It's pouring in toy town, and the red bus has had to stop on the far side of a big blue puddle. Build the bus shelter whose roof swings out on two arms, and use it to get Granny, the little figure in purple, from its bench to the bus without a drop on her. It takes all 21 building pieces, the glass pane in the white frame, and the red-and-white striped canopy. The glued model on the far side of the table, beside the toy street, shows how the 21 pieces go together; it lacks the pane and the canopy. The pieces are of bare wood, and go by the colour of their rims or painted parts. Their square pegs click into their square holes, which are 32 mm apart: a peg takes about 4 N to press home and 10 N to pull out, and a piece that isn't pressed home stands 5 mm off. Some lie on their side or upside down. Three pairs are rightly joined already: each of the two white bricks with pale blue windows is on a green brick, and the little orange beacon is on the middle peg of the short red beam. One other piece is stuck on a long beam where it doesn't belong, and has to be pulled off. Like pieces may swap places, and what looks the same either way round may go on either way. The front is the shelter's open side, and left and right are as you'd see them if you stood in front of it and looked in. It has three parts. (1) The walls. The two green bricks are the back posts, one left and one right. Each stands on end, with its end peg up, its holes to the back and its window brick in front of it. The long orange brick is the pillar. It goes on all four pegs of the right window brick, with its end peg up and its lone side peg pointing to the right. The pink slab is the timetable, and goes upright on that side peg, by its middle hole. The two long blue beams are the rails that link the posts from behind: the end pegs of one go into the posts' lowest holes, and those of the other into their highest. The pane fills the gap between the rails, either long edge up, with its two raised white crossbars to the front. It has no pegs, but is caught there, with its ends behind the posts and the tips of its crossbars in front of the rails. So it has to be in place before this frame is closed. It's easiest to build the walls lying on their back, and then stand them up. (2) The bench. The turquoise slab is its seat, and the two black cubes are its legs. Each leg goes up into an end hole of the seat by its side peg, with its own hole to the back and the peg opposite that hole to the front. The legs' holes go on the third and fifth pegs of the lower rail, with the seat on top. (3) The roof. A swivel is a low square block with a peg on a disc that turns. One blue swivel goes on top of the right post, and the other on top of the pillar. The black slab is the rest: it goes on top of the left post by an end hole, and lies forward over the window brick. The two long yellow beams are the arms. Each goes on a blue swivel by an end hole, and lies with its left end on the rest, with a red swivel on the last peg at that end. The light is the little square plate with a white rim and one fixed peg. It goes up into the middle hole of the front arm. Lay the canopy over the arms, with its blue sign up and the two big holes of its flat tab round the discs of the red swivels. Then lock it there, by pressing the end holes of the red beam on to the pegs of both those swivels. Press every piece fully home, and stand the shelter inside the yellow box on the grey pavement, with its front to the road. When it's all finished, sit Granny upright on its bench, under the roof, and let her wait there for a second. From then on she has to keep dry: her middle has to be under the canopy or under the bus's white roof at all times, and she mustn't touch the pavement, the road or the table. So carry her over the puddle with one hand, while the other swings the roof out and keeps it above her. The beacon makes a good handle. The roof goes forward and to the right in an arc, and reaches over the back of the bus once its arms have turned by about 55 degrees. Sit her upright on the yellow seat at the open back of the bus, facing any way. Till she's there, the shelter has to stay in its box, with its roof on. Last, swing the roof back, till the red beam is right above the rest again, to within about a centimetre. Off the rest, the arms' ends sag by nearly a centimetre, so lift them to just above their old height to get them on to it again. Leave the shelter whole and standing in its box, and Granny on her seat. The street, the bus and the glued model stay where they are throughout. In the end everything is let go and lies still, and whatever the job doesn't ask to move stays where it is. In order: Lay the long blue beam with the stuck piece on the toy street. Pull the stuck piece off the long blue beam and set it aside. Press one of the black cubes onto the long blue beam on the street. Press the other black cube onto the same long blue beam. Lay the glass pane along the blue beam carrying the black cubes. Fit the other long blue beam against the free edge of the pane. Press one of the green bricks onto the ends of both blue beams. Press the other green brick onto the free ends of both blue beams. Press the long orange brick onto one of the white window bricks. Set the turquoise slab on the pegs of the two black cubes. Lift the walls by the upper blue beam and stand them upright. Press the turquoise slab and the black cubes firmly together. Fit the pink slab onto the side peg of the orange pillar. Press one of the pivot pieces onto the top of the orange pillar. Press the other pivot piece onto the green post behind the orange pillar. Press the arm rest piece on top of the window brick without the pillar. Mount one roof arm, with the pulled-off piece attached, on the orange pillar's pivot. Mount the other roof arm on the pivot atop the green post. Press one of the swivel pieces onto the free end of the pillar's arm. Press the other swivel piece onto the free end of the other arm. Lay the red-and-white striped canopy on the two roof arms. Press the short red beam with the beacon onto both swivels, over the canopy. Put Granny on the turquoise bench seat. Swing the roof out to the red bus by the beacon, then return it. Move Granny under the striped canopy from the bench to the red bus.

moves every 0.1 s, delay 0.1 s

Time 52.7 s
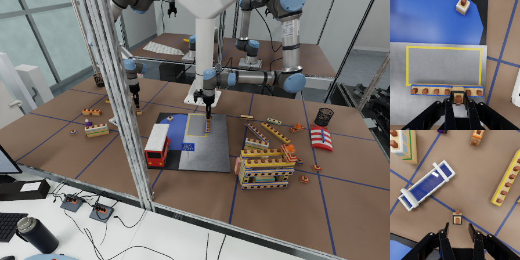C539 R395697559500600500477500597056 L522703531502600501509498600032

L502504499
L502504500
L502504500
L502504500
L500500500
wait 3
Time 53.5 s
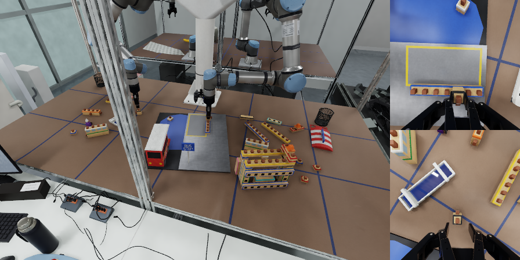C539 R395697559500600500477500597056 L522703531502600502509498600032

hold
hold
R501506500 L500500500500500500515
R501511499 L499500500500500501515
R501520498 L499500500500500501515
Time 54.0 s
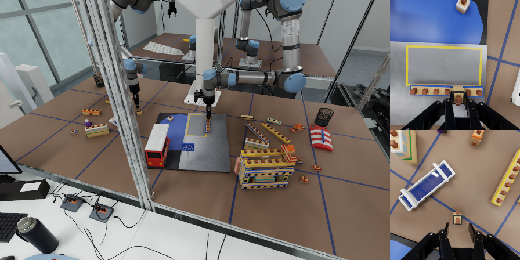C539 R395697559500600500477500597056 L522703531503600502509498600032

R503526498 L499500500500500501515
R503526498 L500494500500500500513
R502523499 L500488500
R502520499 L501476499
R502517500 L502466499500501500500
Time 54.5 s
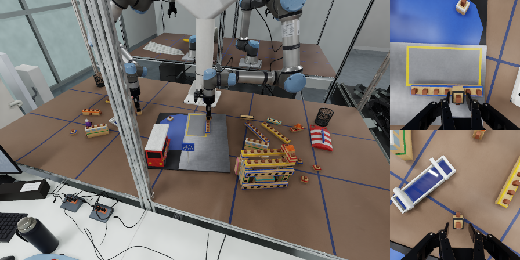C539 R395704558500600500478500597056 L522702531502600502509498600046

R502515500 L508464496500504500490
R502513500 L514466494500506500490
R501510500 L526473490500511500490
R501508500 L538479486500515500490
R501504500499500500460 L553484481500521501500
